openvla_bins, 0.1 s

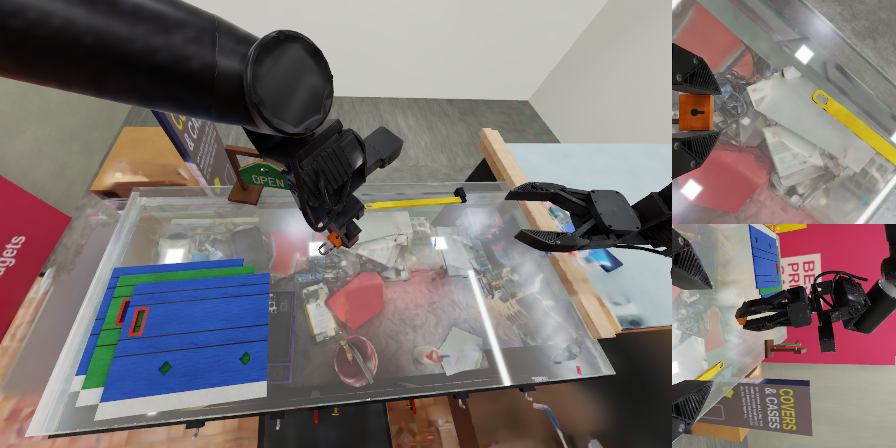R 316 -19 432, -98 -6 20, 16 -84 51, 80. L 9 22 510, 8 37 93, 68 66 -32, 34. Camera 656, 7 -50 -86

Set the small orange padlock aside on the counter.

128 128 128 128 128 128 198 128 129 130 128 128 128 45
